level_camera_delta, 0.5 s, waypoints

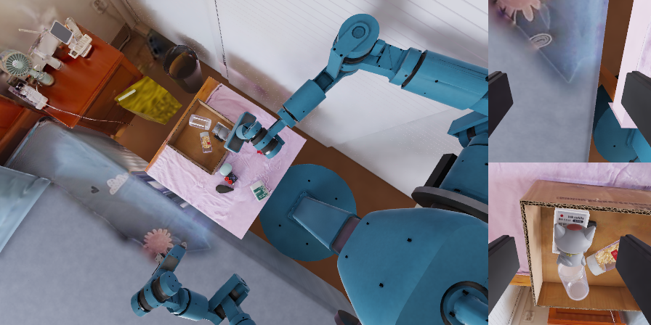R -42 904 163, -22 96 14, -47 2 -88, 64. L -258 863 -316, -2 100 1, 53 0 85, 72. Camera 1052, 0 100 5, 100 0 0

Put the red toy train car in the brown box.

R540540450499474502499 L498498502
